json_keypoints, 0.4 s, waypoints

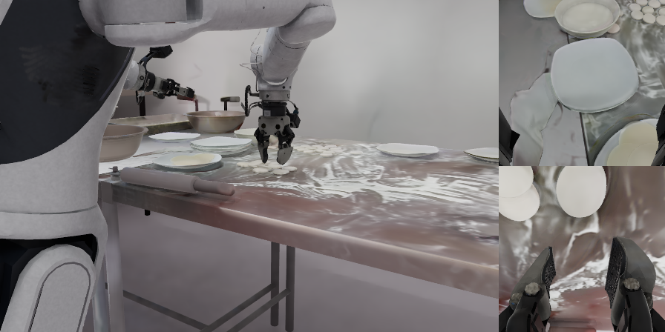R 496 -134 41, 0 0 -100, 12 -99 0, 46. L 553 239 198, 95 -15 -29, -17 -99 -4, 120. Camera -444 -743 257, 79 58 -20, 59 -81 0
{"right": {"points": [496.1, -133.1, 161.3, 491.7, -101.1, 41.1, 499.9, -166.2, 41.4]}, "left": {"points": [440.1, 257.2, 232.4, 541.7, 170.1, 195.0, 565.3, 308.2, 200.2]}}

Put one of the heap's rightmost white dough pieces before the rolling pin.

{"right": {"points": [518.9, -129.8, 159.7, 518.6, -97.3, 39.5, 518.3, -163.6, 39.9]}}
